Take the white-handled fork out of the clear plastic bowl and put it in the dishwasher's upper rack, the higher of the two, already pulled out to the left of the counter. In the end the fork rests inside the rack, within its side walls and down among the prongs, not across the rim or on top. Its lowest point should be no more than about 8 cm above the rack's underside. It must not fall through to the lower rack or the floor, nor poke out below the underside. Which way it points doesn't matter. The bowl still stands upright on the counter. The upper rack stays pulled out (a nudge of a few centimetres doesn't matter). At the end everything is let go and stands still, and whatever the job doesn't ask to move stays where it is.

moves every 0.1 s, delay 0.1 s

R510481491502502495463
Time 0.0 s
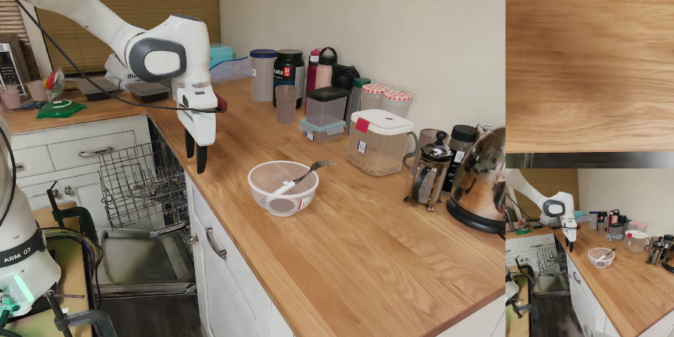C529 R465602440496600501543502410082e375481385

R520461481503503491463
R533446469504505487477
R540436460505505484495
R539444457504504484500
R535457458503503485500
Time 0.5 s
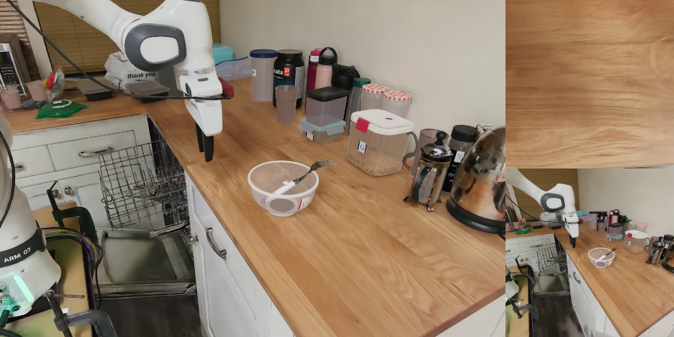C529 R476588431508600506538502407046e370482382

R533469461503502487500
R524482472502501490500
R525487472501501491500
R527488471501502490500
R530487469501502490500
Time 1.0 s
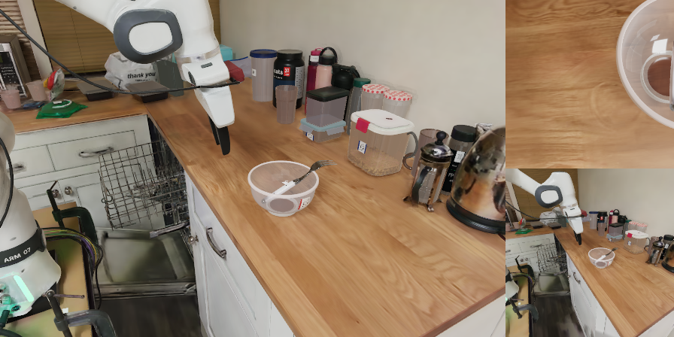C529 R488581420520597509534502406046e366482379

R525489472501501491500
R522492474501501492500
R520495478500501493500
R519497481500501494500
R517499483500500495500
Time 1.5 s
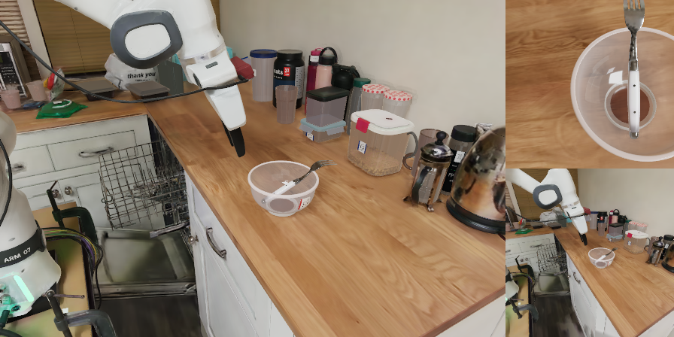C529 R496578411529595511531502405046e366482378

R516500485499500495500
R514500488499500496500
R512500489499500496500
R512500490499500497500
R512499490500500497500
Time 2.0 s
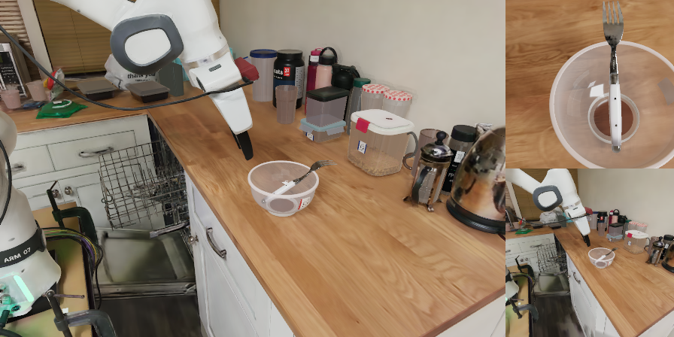C529 R499578408533594512530501405046e368482378

R512499490500500497500
R510499492
R508499495
R506499497
R506499498
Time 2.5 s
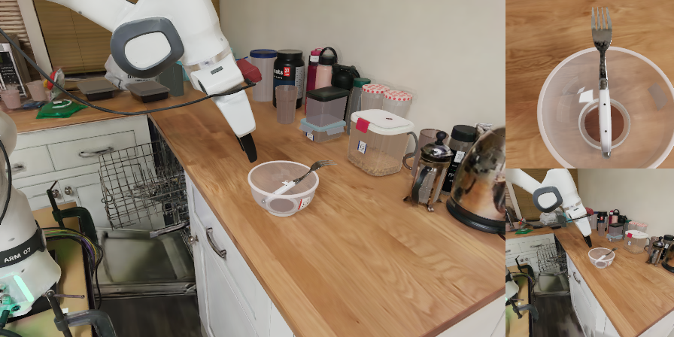C529 R501578406535593512530501405046e368482378

R505499498
R504500499
R503500499
R502499500
hold
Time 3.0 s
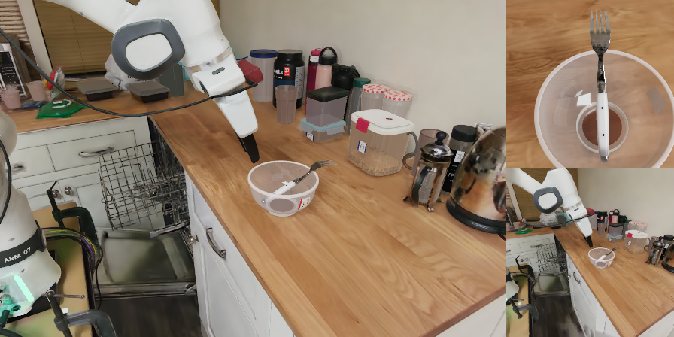C529 R502578405536593512530501405046e369482378

hold
hold
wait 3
R508512504
R517523508500499500500
R522527510
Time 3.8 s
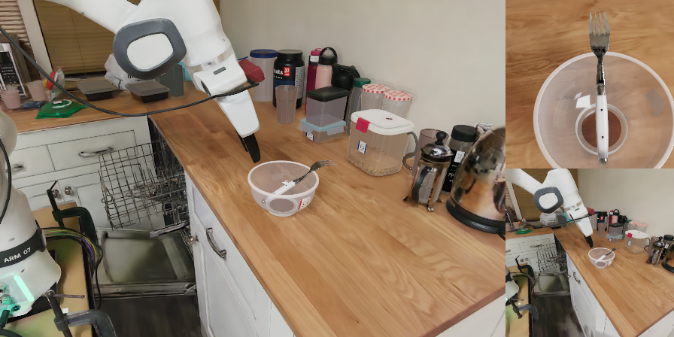C529 R503579405536593511530500405046e372482379

R528534514
R531537517501498501500
R529532517
R530533517
R531532517501499500500
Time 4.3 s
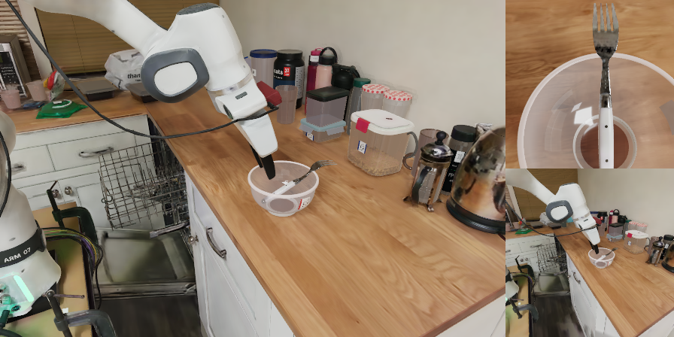C529 R513591409535593511532499405046e386482384

R528528515
R525525514
R523522513
R518516511
R514512510
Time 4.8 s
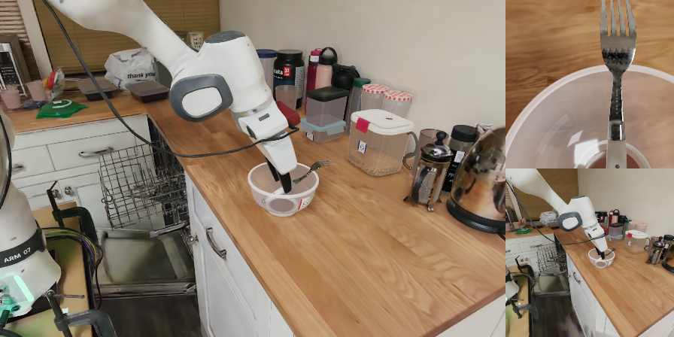C529 R521602412534593511533499406046e399485389

R509506508
R506503507
R503500507
R501498506
R500497506
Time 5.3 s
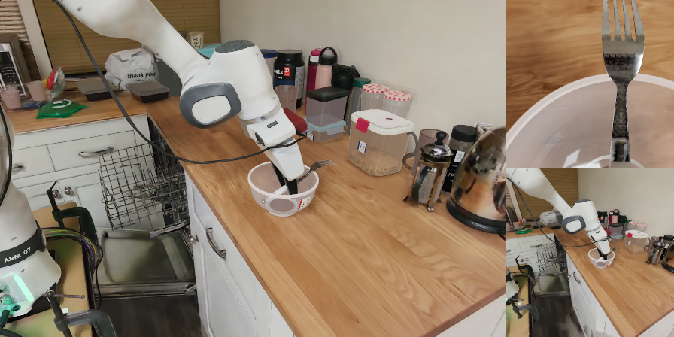C529 R524604413534593511533499406046e404487391

R500497506
R500498506
R500498506
R500498504501500499460
R499499502501500499460
R499499500501500499469
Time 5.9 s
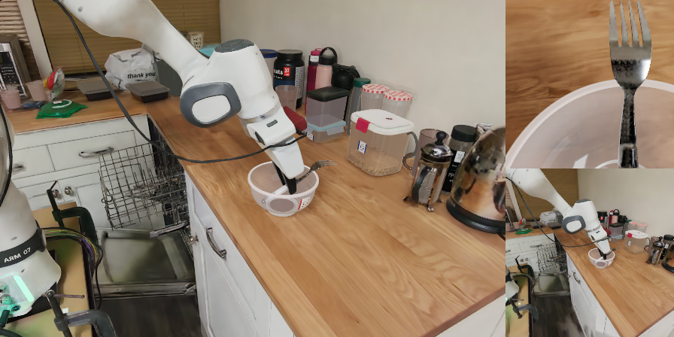C529 R524604415535593512533500406014e404487391

R498500499500500500487
R498500499500500500487
R498500499500500500487
R498476499
R498451499
R497427500
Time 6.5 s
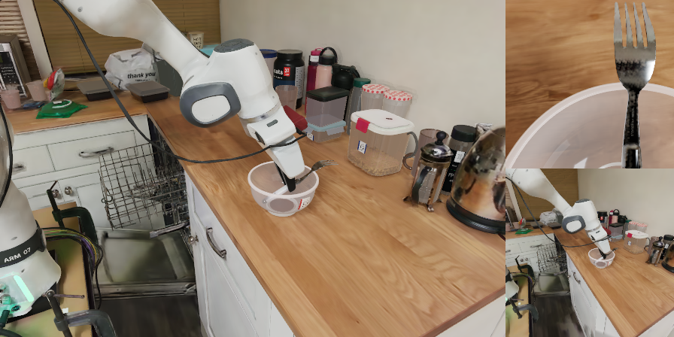C529 R525603415536593513533500406014e402486391

R495409499
R492427497
R491453495
R491480494
R494497494497502502490
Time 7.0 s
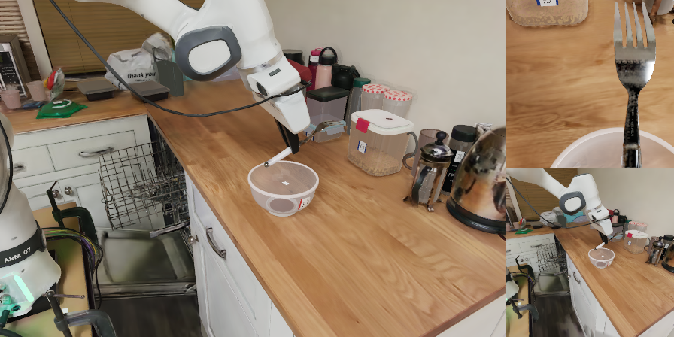C529 R525579416537592516535502406014e392483386

R495502495497502502490
R497501496498502501490
R498499497
R499498498
R499498499
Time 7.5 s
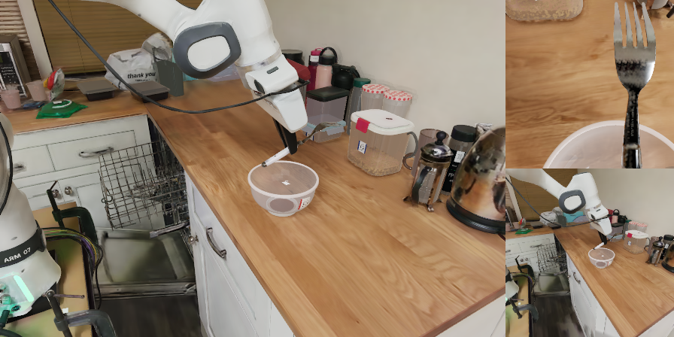C529 R524580415535593513533500406014e391483386

R499498499
R499498500
R499498500
R499498501
R499498501
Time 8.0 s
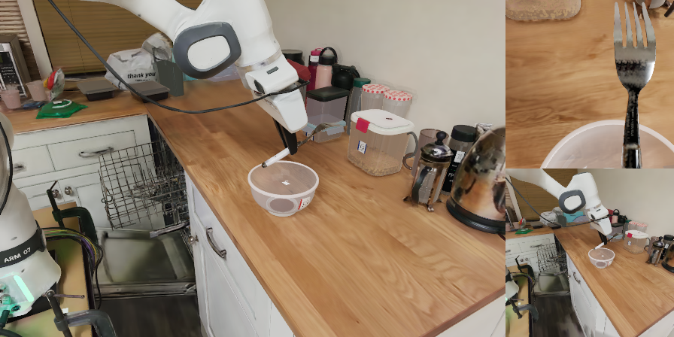C529 R524580414535593512533500406014e391483386

R499498501
R499498500
R499498500
hold
hold
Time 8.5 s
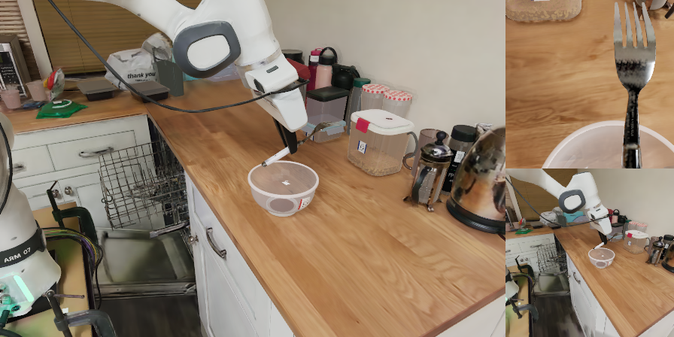C529 R524579415536593512533500406014e391483386

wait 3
R499502505500499501490e501500501
R495505520500499503490e504501504
R490509543500498505490e508502508
R483513570500498508490e513503514
R475518596500497510490e519505521
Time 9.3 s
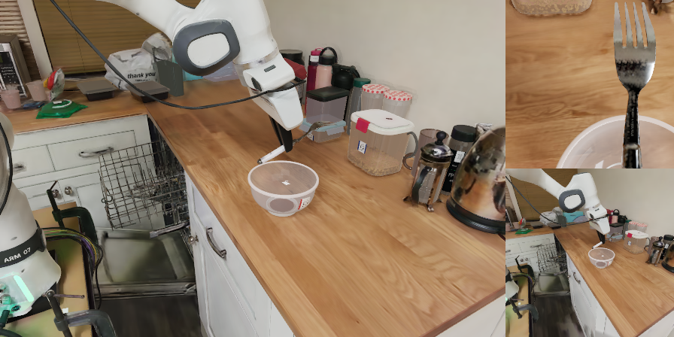C529 R521580420532594513534501406014e391483387

R465523618499496512490e525508529
R454529632497496514490e530511537
R470525597497497510490e529510531
R460528602495497511490e530513537
R443531607493497511490e527515544
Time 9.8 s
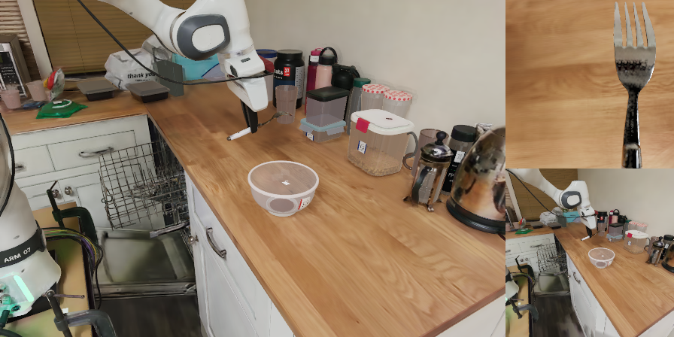C529 R501586460518598512538504408014e393484394

R415534623490497512490e521517554
R433527598492497509490e516515547
R418528598490497507490e510517553
R405529591487498505490e504520556
R382530590484498504490e496522561
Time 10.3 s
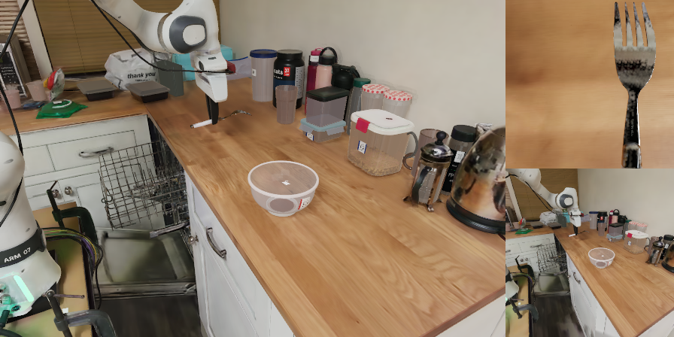C529 R465595499504600501541499409014e395488408

R410525570488498502490e497519551
R399526566488497500490e490521553
R393526555487498499490e484523552
R377526549486498497490e476525554
R408521539490498497490e481521544
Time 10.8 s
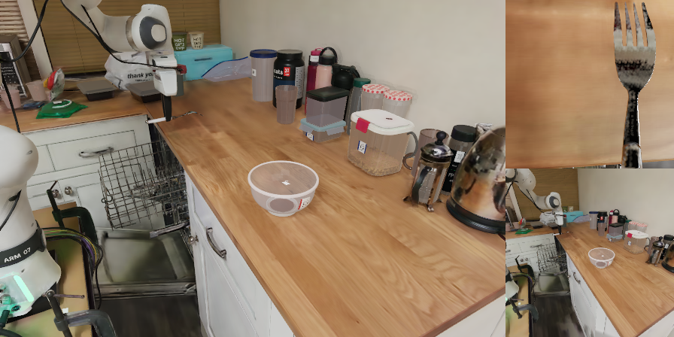C529 R420601520503599484542484411014e390492422

R407521532490498495490e477522542
R412520523491498494490e475523539
R409520517491498493490e472523537
R412519514492498493490e471522534
R426518512493498494490e474521530
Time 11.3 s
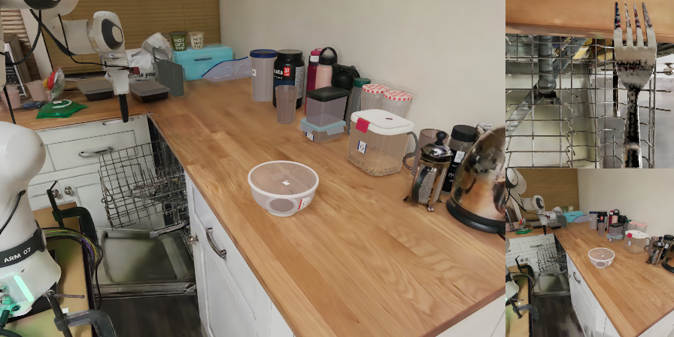C529 R383605525512596473542471414014e381496431

R451516511495498496490e481519525
R476514511497499498490e490515520
R493512511
R499511510
R499510510
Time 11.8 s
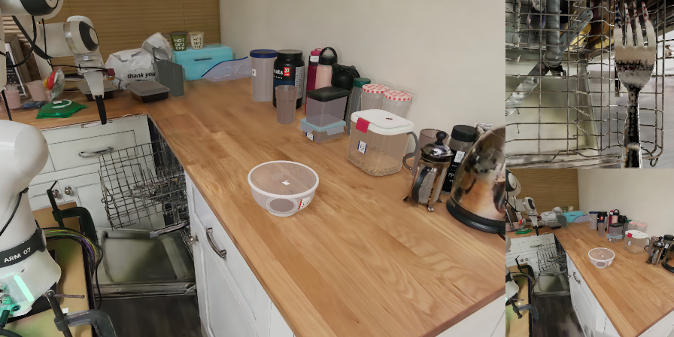C529 R372606526516594470541466415014e376499436

R497510509
R496510508
R497508506
R497505504
R497501502
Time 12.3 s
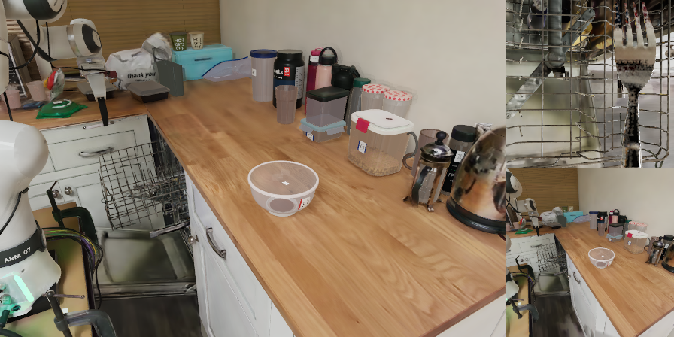C529 R371610528516594469541465416014e376501438

R498498500
R499496498
R500496498
R501497497
R502498497
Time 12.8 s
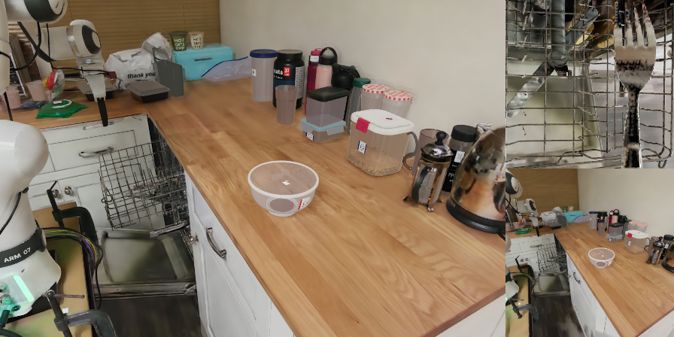C529 R371610529516594469542465416014e375502439

R502498497
R501498497
R500498497
R499498497
R499498497
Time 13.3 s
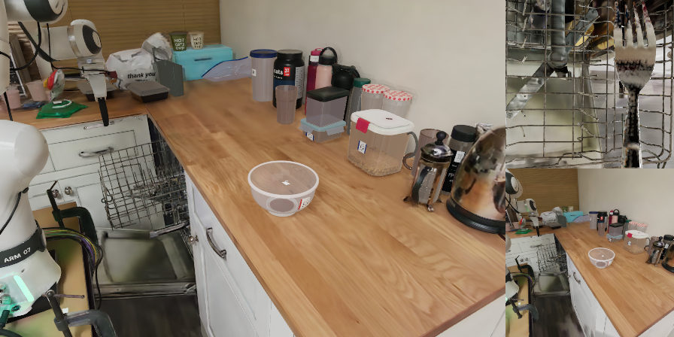C529 R371609529516594469542465416014e376502439

R499499496
R500500496
R500501497
R500501498
hold
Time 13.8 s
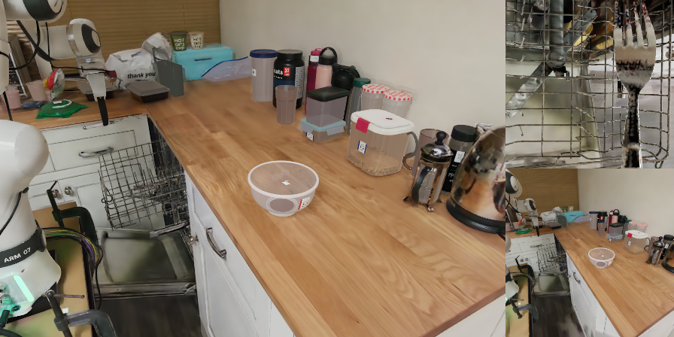C529 R371609528516594469542465416014e375501438

hold
R499501502
R499501502
R501516501
R502531501
R504543500
R507552501
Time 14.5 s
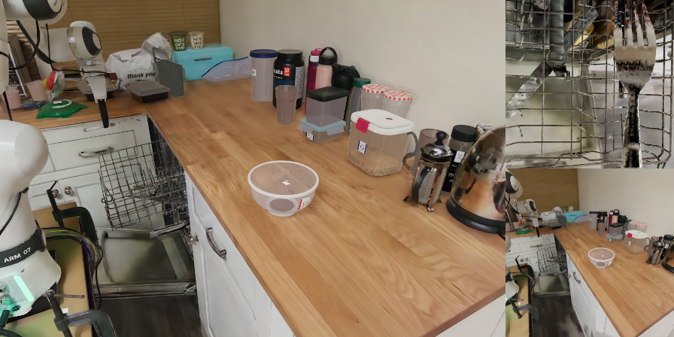C529 R372613527516594470542466416014e376502439

R509557504
R510558507
R514556510
R518554513
R521552515
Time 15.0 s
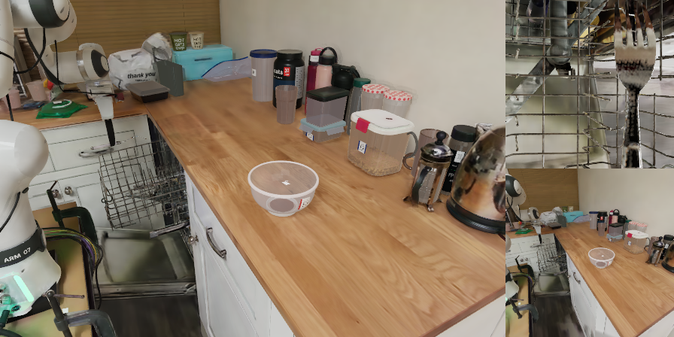C529 R375631526514594469542466416014e376507444

R522551517
R522552519
R522552521
R517554519
R513557517
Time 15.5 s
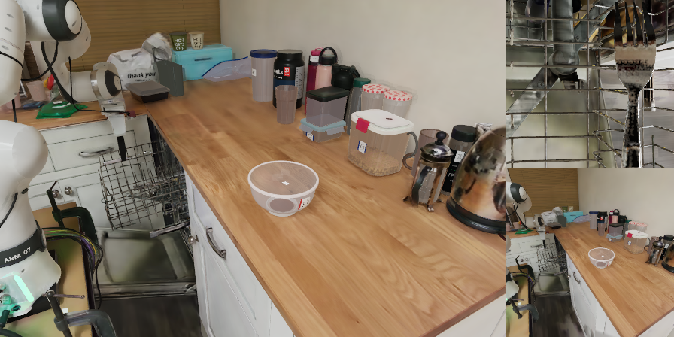C529 R382647528513594469541466415014e378515451

R510558515
R508559514
R507560514
R507559513
R507555513
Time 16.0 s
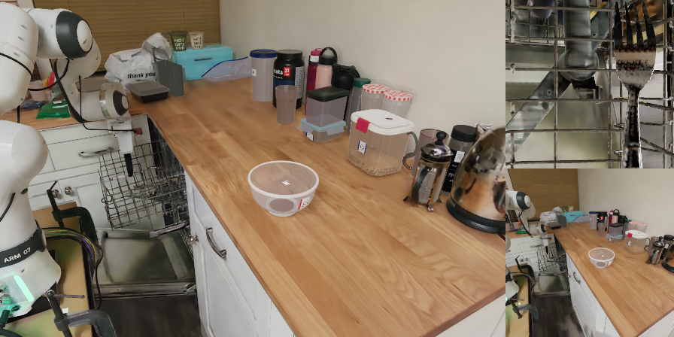C529 R383663529514594469542466416014e379525457

R506551512
R505541511
R505532511
R504523510
R504517510
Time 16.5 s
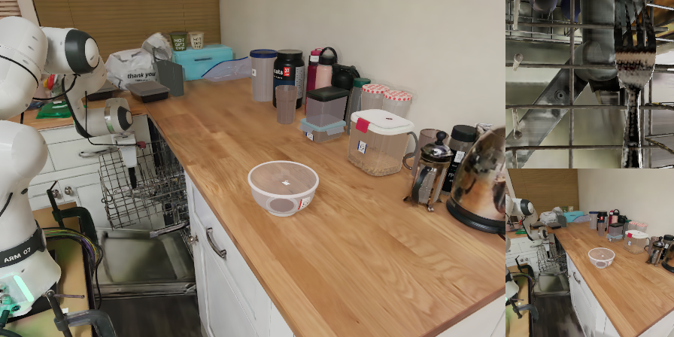C529 R384677530514594469542466416014e379534462

R504513509
R504512508
R504512507
R504512506
R503512505500500499516
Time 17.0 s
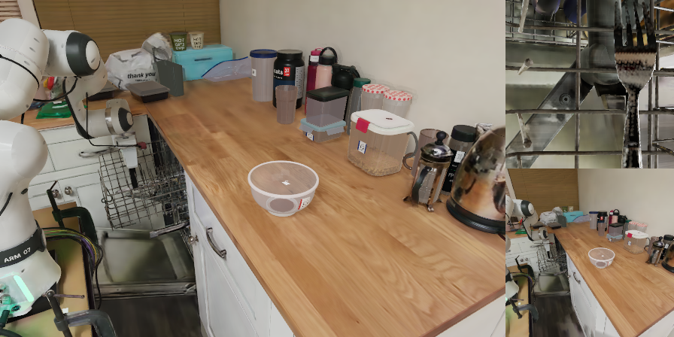C529 R385678531515594469543466416014e379536463

R501509504500500500516
R499505503500501500513
R498501501
R498498500
R498496498
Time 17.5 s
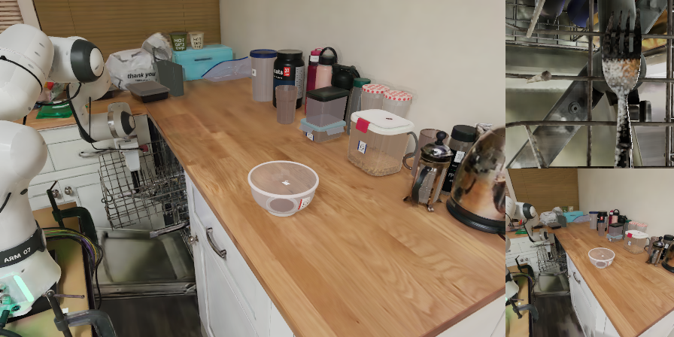C529 R385681533515594470542466416029e380539464

R499496497
R500474497
R501452497
R498428497
R496412495
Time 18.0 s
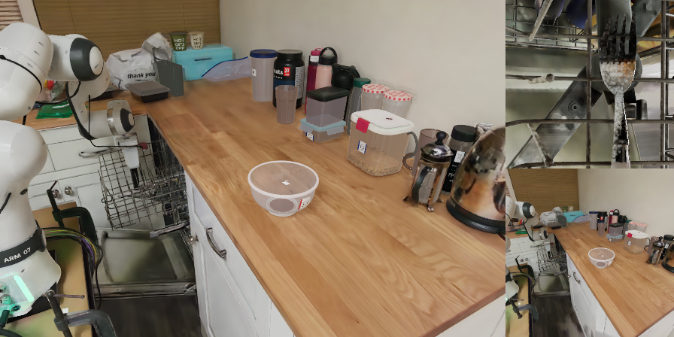C529 R385674534516594469542466416029e380536462

R495430491500500500540
R492431485500499501540
R489433482499499501539
R490452482499499501520
R492469484499500501508
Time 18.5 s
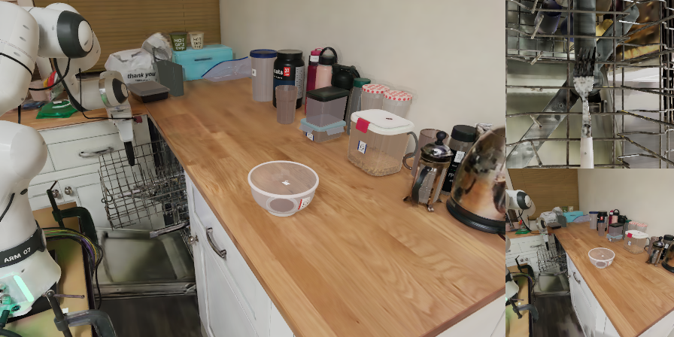C529 R383648535517594470542466416081e379522456

R494486485
R496497486
R496501488
R496500490
R496498493
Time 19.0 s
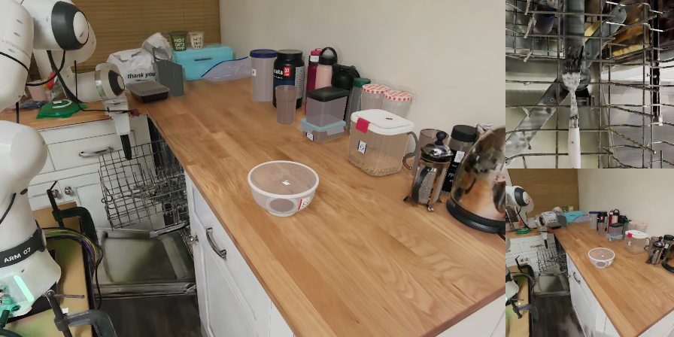C529 R383645533517594469542465416081e379518453

R496496496
R497495498
R499496500
R500498500
hold
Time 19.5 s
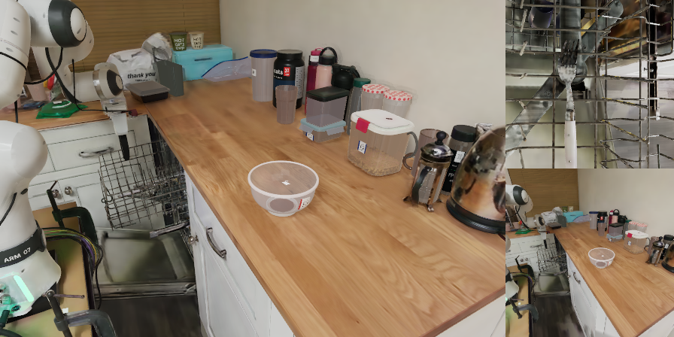C529 R382644531516594469541465416081e379516452

R501502501
R500503501
R500502502
R500502502
R500502502
R500502502
R500502502
R500502502
R500502502
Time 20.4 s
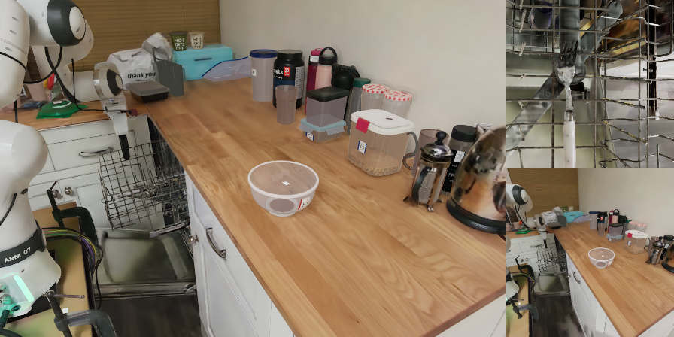C529 R382644531516594469542465416081e379516452

R500502502
R500502502
R500502502
R500502502
R500501502
R500501502
R500500502
hold
